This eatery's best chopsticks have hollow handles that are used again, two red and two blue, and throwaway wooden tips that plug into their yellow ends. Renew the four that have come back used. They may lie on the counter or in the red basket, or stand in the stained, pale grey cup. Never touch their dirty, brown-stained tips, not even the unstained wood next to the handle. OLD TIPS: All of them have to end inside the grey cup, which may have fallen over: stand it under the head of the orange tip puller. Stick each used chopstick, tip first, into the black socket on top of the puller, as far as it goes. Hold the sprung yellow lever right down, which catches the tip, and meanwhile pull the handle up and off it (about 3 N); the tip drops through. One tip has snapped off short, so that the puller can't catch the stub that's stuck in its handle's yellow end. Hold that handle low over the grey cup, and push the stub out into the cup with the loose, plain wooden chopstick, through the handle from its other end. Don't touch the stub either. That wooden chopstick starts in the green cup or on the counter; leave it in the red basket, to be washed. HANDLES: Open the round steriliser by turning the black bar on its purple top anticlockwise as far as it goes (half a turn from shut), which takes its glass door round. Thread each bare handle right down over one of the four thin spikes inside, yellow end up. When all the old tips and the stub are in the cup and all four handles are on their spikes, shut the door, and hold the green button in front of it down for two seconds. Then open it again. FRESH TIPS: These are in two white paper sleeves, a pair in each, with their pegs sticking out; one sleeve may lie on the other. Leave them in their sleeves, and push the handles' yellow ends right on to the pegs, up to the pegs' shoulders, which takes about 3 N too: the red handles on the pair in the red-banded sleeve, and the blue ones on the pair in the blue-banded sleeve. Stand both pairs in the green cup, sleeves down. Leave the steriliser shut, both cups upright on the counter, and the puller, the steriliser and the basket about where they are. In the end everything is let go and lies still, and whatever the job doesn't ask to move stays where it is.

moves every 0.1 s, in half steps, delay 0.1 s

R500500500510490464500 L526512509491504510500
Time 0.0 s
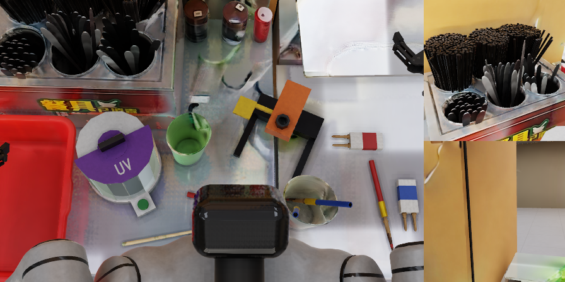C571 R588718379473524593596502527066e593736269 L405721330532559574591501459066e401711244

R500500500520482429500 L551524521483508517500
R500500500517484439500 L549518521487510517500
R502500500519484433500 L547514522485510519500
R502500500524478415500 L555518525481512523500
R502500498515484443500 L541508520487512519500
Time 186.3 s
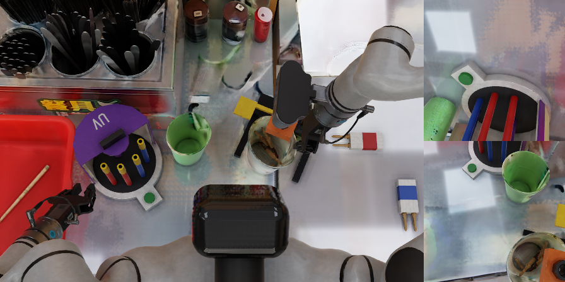C571 R538744338482598503517501599025e600650314 L434773324527572564404525512024e395672240

L479466515475532515500
L491460520475532515506
L497456522477530515506
L509454524479530515500
L517454527479530513500
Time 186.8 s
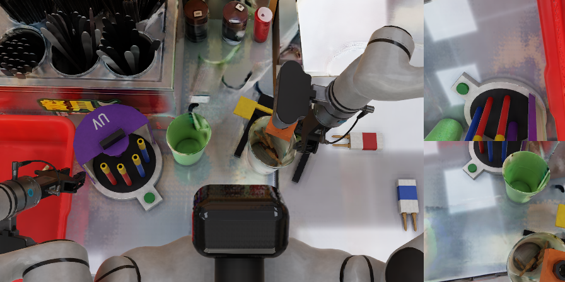C571 R538744337482598503517501599025e600650314 L432763328532586539407520531029e393652264

L528454533479534513500
L534456536481534513500
L544460538485536513500
L548464537485534513500
L548470535487536515500
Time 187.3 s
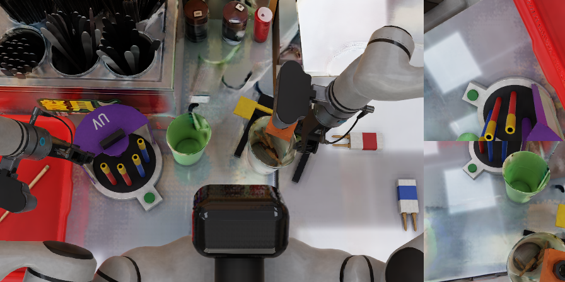C571 R538744337482598503517501599025e600650314 L439754336529594517415517549029e394652279

L548474533489536517500
L543486528491534520500
L539494526493534522500
L527512517495532524500
L521522513497528522500
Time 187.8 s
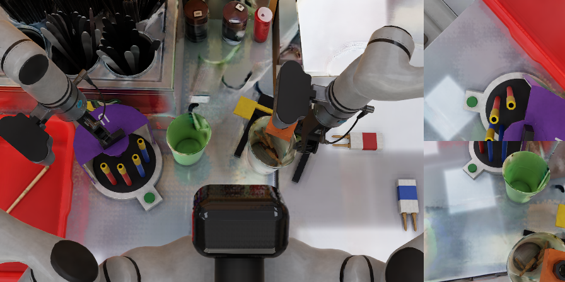C571 R538744337482598503517501599025e600650314 L448751344512599502431507572029e401660303

L512518505497518516500
L508514502500510508500
L500518500500506506500
L500518498500506506500
L502514498500504504500
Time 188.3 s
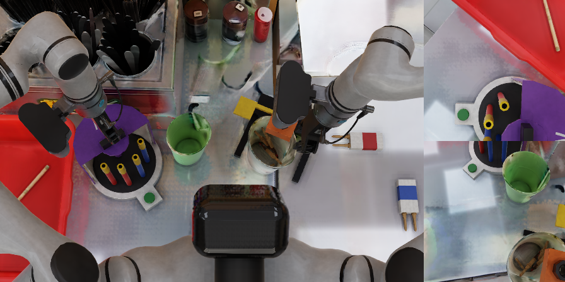C571 R538744337482598503517501599025e600650314 L449755345503600500438502578029e407662312

L502512500500504502500
L500512500500504502500
L500512498500504504500
L500512498
L502508498
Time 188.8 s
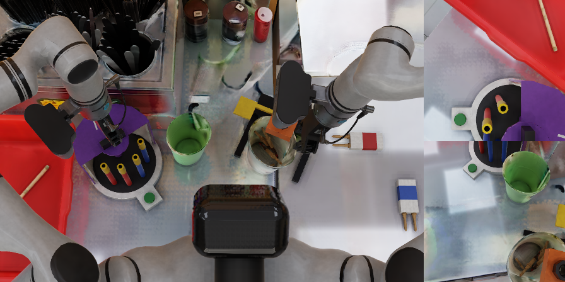C571 R538744337482598503517501599025e600650314 L449758345500600500440500580029e408664314

L500504500
hold
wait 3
L502508498
L502516498
L502522498
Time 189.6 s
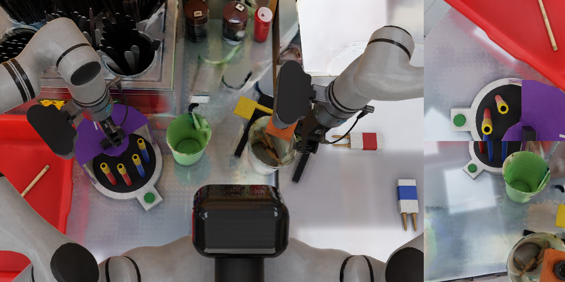C571 R538744337482598503517501599025e600650314 L450759345500600500440500580029e409665314

L500522498
L500520498
L500520498
L500512498
L500506498
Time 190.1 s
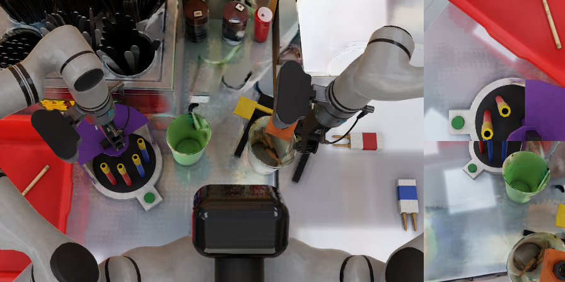C571 R538744337482598503517501599025e600650314 L450764345500600500440500580029e409667315

L500502498500500500471
L500500498500500500471
L500500498498500500482
L500500498498500500489
L500500498500500502489
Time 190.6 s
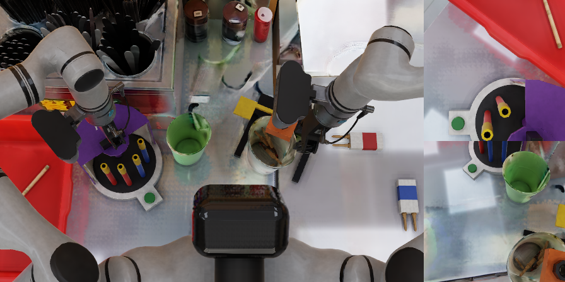C571 R538744337482598502517501599025e600650314 L450765345500600500441500581012e409668315

L500500498500500502489
R474516495500502504500 L500500498500530500490
R451532487501502510500 L500500498500558500490
R437540483501500512500 L500500500500566500490
R459528488502500508500 L498500500500542500490
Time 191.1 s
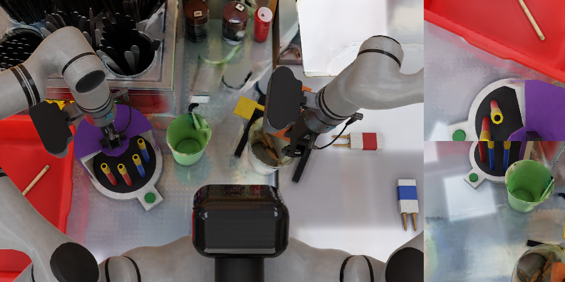C571 R532748336478597503519501598025e598652316 L450765345500600500466500594012e409668315

R459528488499500510500 L498500500500542500490
R449534487499502514500 L498500500500560500490
R439542483499502516500 L498500500500566500490e494516500
R459528486499500510500 L498500500500542500490e496516500
R459526486499500512500e495538516 L498500500500542500490
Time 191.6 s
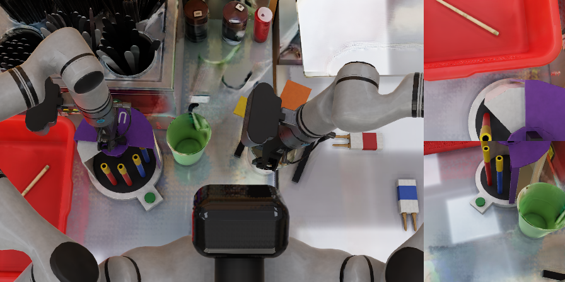C571 R519756333468595504520503598025e595658321 L450765345500600500514500599012e408670315

R449534485499504516500e495548518 L500500500500560500490
R437540479497502520500 L500500500500566500490
R457526484497500512500 L500500500500542500490
R457526484497500512474 L500500500500542500490
R445530485499502516474 L500500500500560500490
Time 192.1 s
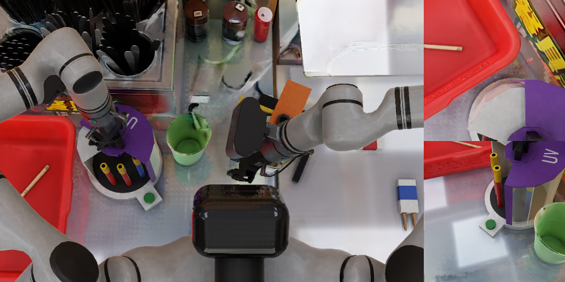C571 R507763330456590504522507597020e593668325 L450765344500600500558500582012e407671315

R437536479497502520485 L500500502500566500490
R457524482497500514500 L500500502500542500490
R457524482497502512500 L502500500500542500490
R443528483497502514500 L502500500500560500490
R433534475497500516500e482590501 L502500502500568500490e494518498
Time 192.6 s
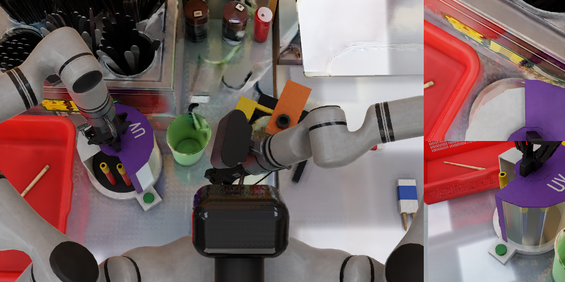C571 R494769327445583504524511596000e590680327 L450765344499600499591501542012e407672315

R455524482497502512500e490568495 L502500502500542498490e494516498
R455522480497502510500 L500500500500542498490
R445526483497504512500 L502500500500560498490
R433532475497504512500 L502500502500566500490
R455522480498502508500 L502500502500542500490
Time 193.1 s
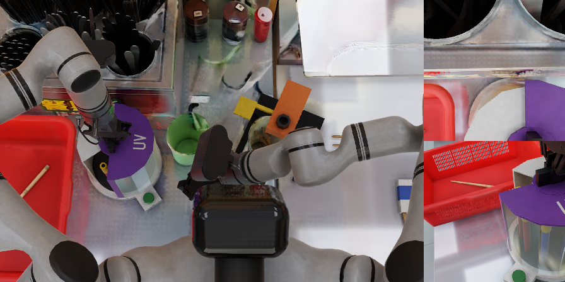C571 R481776323436577504525516595000e585697326 L449765344499600499599501490012e407674314

R455522482498502508500 L502500500502542498490
R448532489500504508500e469568476 L502500500502558498490
R443534483500504506500e463572472 L502500502500558500490
R453524484498504506500 L504500500500544500490
R464520490 L504500500500532498490
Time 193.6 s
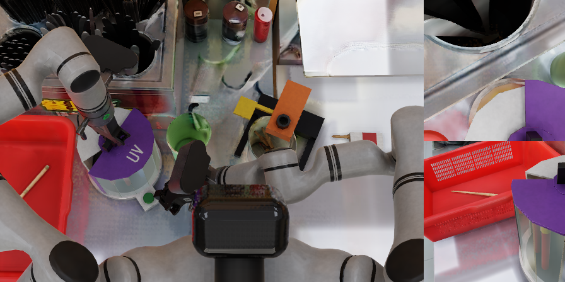C571 R469783320432573506528518594000e577712322 L449765344499600500584501446012e406674314

R472522497500502502500 L504500500500526498490e498512500
R478520497 L504500500500520498490e500512500
R480516495 L504500500500516500490
R486514499500502502500 L504500500500514500490
R488510497 L504500500500512500490
